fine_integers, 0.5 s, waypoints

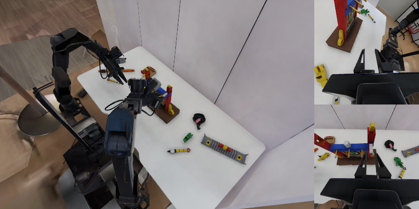R 378 -90 225, 85 2 -53, 3 -100 1, 24. L 314 165 168, 6 -89 -46, -88 -26 40, 31. Camera 30 -471 900, 37 43 -82, 76 -65 0
37800,-9004,22505,-27421,-446,-15119,2394,31354,16511,16815,18447,-10568,7145,3122

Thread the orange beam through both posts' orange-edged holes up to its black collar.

37803,-9002,22481,-27417,-464,-15113,2458,33643,35333,10638,24090,-10035,6954,3220
